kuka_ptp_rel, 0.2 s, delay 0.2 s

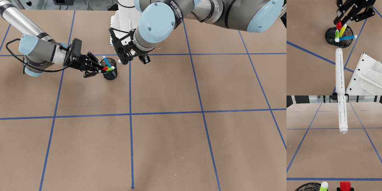R joints 38 -70 85 -3 126 7, 414 -133 154, 1 82 -57, 100 -2 0, 17. L joints -45 -151 -91 -48 -146 20, 415 29 291, -48 -12 -87, -78 -40 48, 15. Camera 850 1 807, -41 8 -91, 6 100 6

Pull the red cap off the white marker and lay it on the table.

R: PTP_REL {A1 -0.39, A2 -4.22, A3 4.50, A4 -3.17, A5 -0.18, A6 -1.62}
R: GRIP(0.0)
L: PTP_REL {A1 3.73, A2 -2.77, A3 0.70, A4 1.37, A5 5.99, A6 -8.42}
L: GRIP(0.4)
